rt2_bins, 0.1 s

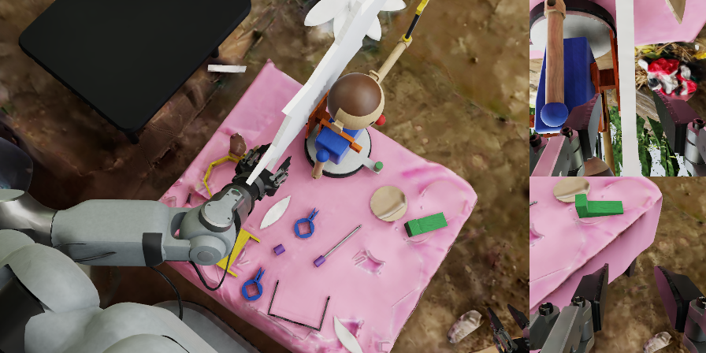R 474 -344 152, 47 56 -68, 76 -64 0, 41. L 443 196 177, 81 9 -58, -8 100 4, 42. Camera 158 -1 1275, 20 16 -97, 64 -77 0

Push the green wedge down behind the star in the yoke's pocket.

0 128 128 128 128 128 128 152 122 127 132 128 128 128 147
